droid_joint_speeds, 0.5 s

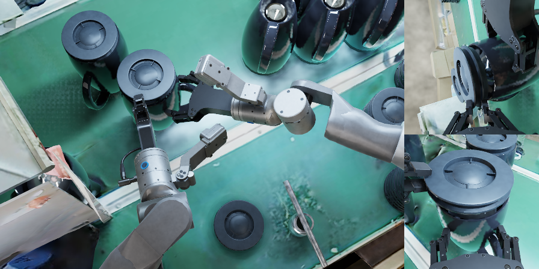R joints 29 41 -54 -91 47 16 2, 531 -61 196, 67 60 -43, 67 -74 0, 72. L joints -44 29 76 -107 42 58 -28, 524 15 265, 88 -22 -42, -41 11 -91, 15. Camera 197 61 1087, 25 -14 -96, -48 -88 0

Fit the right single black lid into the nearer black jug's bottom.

[0.00, 0.00, 0.00, 0.00, 0.00, 0.00, 0.00, 0.01, 0.13, -0.04, -0.11, 0.05, 0.15, -0.09, -0.05, 1.00]
